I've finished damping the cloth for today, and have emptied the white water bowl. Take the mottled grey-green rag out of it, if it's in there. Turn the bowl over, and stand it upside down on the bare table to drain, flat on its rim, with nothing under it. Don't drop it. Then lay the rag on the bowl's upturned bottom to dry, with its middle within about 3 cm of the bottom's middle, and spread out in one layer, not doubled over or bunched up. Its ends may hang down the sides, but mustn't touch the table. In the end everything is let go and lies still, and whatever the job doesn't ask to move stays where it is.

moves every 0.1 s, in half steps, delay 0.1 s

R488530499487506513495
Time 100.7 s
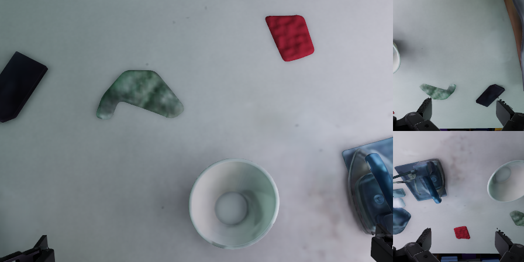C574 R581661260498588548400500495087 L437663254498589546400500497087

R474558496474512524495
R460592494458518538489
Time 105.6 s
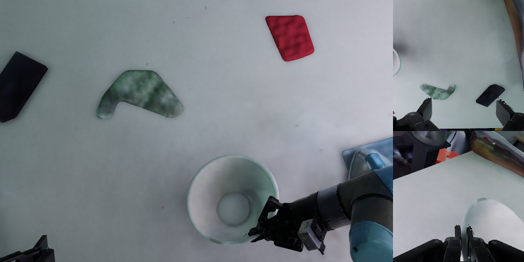C574 R533733260431567473442471576009 L437663254498589546400500497087

R480430526455512466491
R475438528449512463491
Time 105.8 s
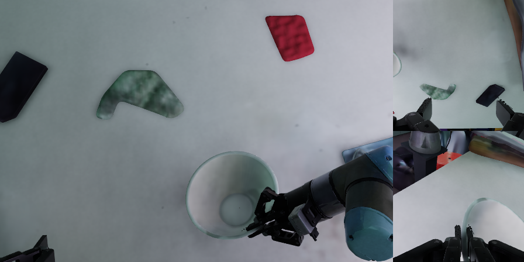C574 R531727262437570466443488581009 L437663254498589546400500497087

R475444528445514463491
R473458530441516463491
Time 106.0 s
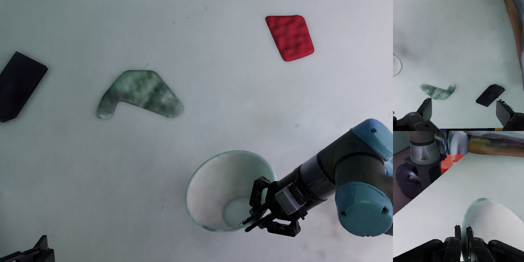C574 R529721264444570456446509584009 L437663254498589546400500497087

R471466532437518462491
R469470531435516464491
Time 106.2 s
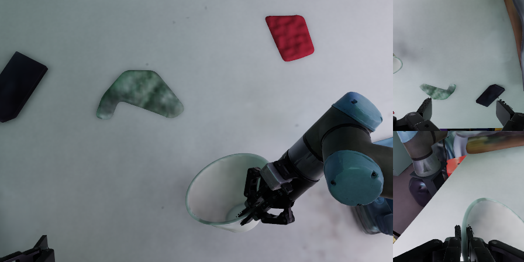C574 R527718267449567446454532583009 L437663254498589546400500497087

R467470531433518464491
R467464531431516466491
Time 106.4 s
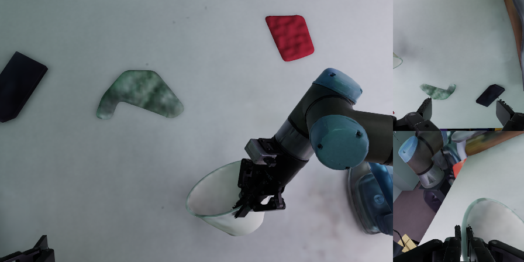C574 R524715270453559435463554576009 L437663254498589546400500497087

R467460533429518468491
R467468533428516472491
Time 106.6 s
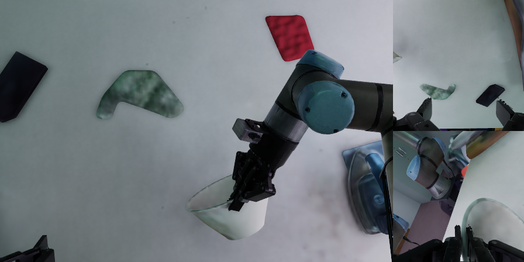C574 R521711273455548425473573563009 L437663254498589546400500497087

R465480533430518474491
R465502533432516476491
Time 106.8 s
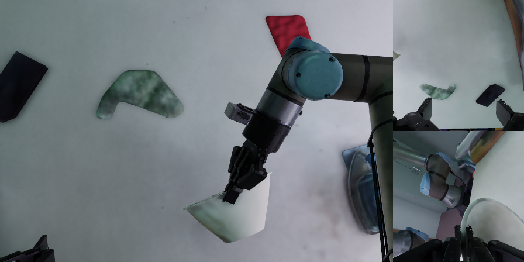C574 R518709276454534418483588545009 L437663254498589546400500497087

R465514533434516478491
R467532533437514480491
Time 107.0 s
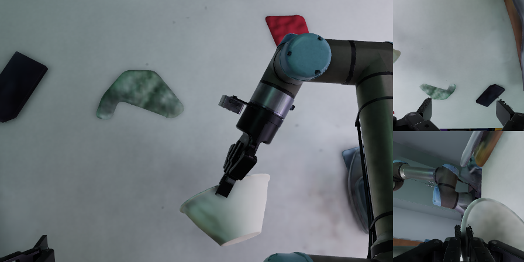C574 R515710279452519414492596526009 L437663254498589546400500497087

R469538531441514483491
R471548530447512487491
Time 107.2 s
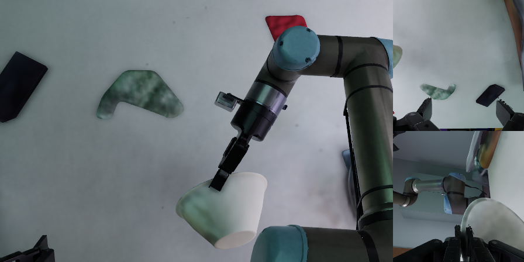C574 R512713282449505414498600507009 L437663254498589546400500497087

R474552526451512490491
R478560522461510492491
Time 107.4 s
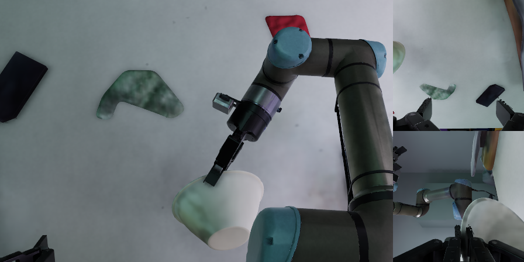C574 R509718284445493416502600491009 L437663254498589546400500497087

R480564520464508493491
R489542513480504496491
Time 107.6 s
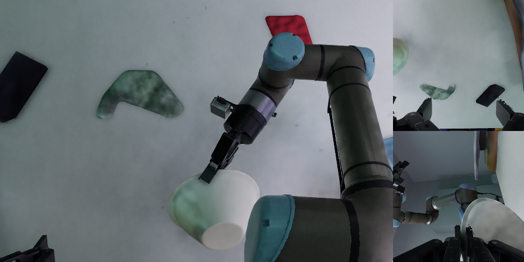C574 R508724286443485419503598480009 L437663254498589546400500497087

R495518506490502497491
hold
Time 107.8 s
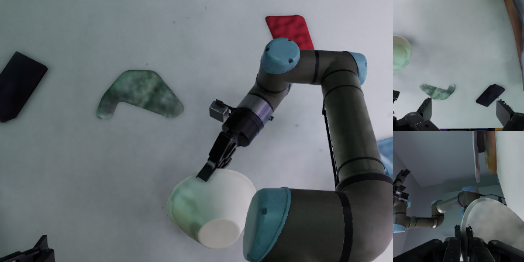C574 R507726287442482420504597475009 L437663254498589546400500497087

hold
hold
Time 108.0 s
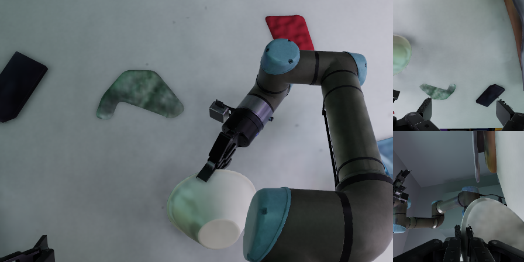C574 R507726287442482421504597475009 L437663254498589546400500497087

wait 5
R500508500
R500516500
R500520500
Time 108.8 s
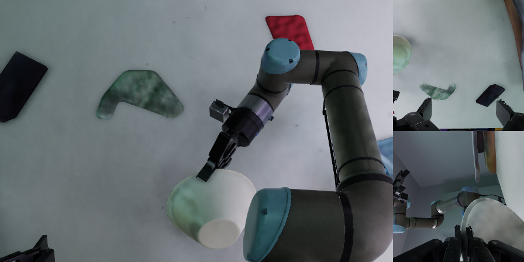C574 R507727287442483420505597476009 L437663254498589546400500497087

R500520500
R498514504504500498514
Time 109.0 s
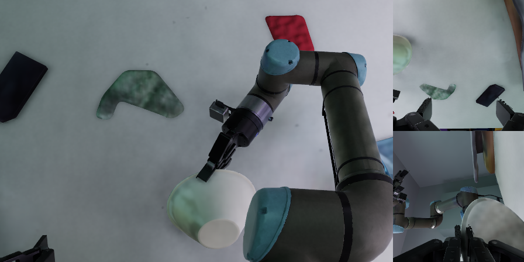C574 R507728287442483420505597476009 L437663254498589546400500497087

R497510508508500497508
R495508512515500493517
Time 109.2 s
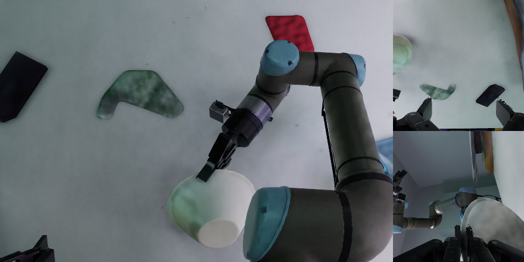C574 R507730287442485420505597478017 L437663254498589546400500497087

R495508514517500491508
R493512515519502490517
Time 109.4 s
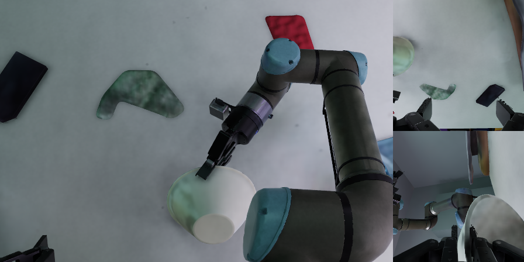C574 R507730289441491420508598483025 L437663254498589546400500497087

R491516515521502490510
R491518513523502488517
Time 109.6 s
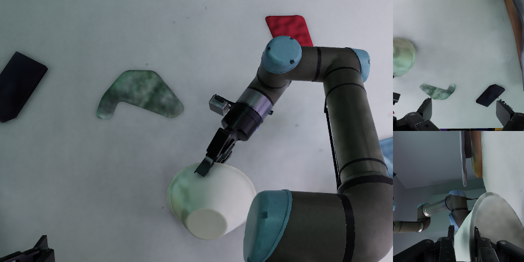C574 R506732290440498420511599490034 L437663254498589546400500497087

R491522511525500488509
R489524511525502486517
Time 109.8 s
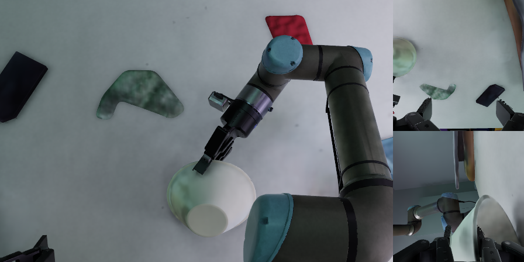C574 R505733291440507420515599498043 L437663254498589546400500497087

R487526511525502486509
R487530509527502486517
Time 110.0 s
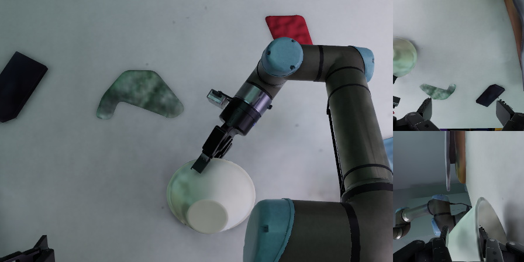C574 R504736293440517422520598506051 L437663254498589546400500497087

R487532507527500486509
R488534503527502486516
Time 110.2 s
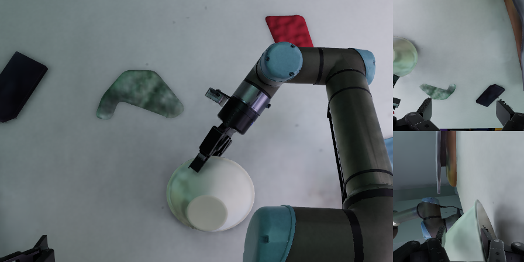C574 R503739293441526424524596515060 L437663254498589546400500497087

R488534503527502486509
R488534501527502486517
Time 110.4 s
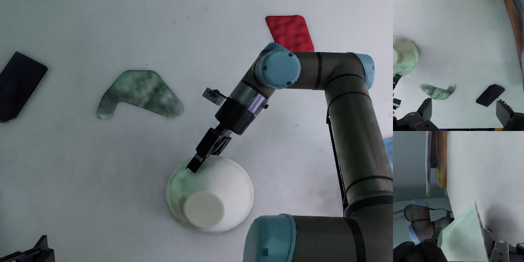C574 R502742294441535427528593523068 L437663254498589546400500497087

R486534501525502486510
R488534497523502488517
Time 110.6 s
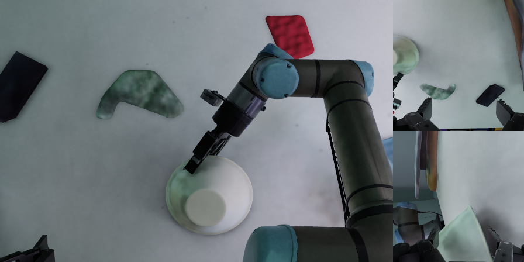C574 R501745294443544431532590530077 L437663254498589546400500497087

R488534495521500488509
R490532495521500490509
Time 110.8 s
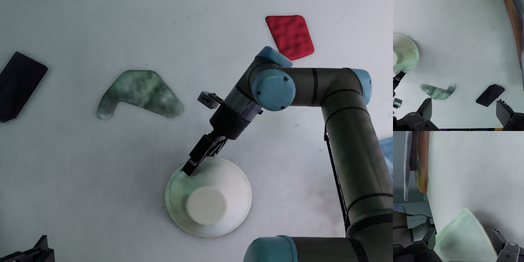C574 R500748294444551435536586537085 L437663254498589546400500497087

R492532497519500490500
R496528500515502493500
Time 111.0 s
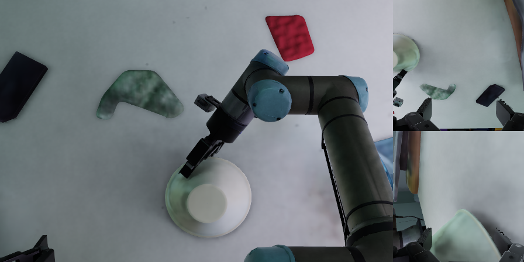C574 R499751294446557438539582542087 L437663254498589546400500497087

R498524502513500493500
R505514507506500497500
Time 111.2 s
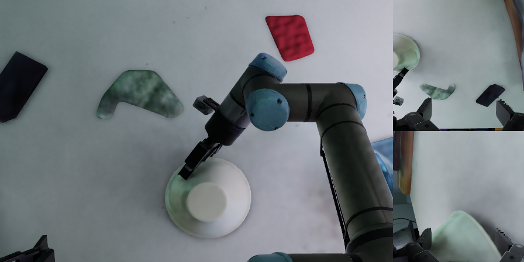C574 R499753294447561441540580545087 L437663254498589546400500497087

R511506511
R517502518
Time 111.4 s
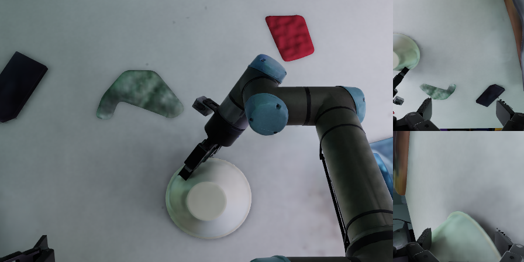C574 R500754295447562442541579546087 L437663254498589546400500497087

R518504520
R520504522
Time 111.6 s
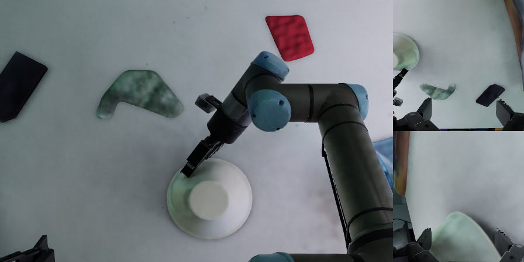C574 R502754297447562442541579546087 L437663254498589546400500497087

R520504522
R520504522
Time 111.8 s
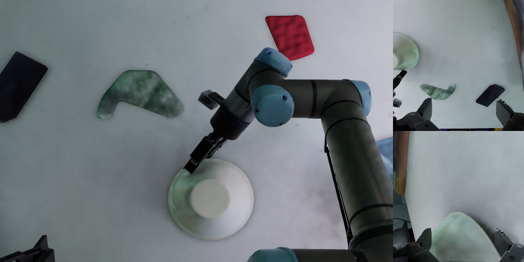C574 R503754299447562442541579546087 L437663254498589546400500497087

R520504520
R522504522
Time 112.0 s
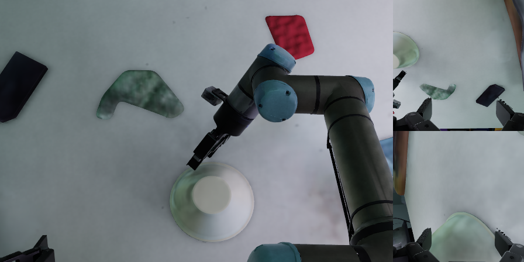C574 R505753301447562442541579546087 L437663254498589546400500497087

R524506524
R517506516
